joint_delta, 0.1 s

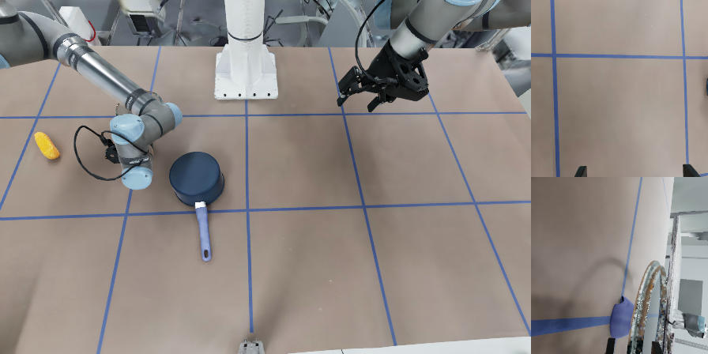R joints 37 -56 75 -155 141 77, 271 -381 49, -89 -23 -38, -37 -10 92, 38. L joints -53 -108 -125 -84 -133 -56, 427 276 306, 0 -24 -97, -1 -97 24, 88. Camera 854 -1 808, -42 6 -91, 6 100 4

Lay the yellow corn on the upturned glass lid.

R556505512495495529501 L500500500500500500499
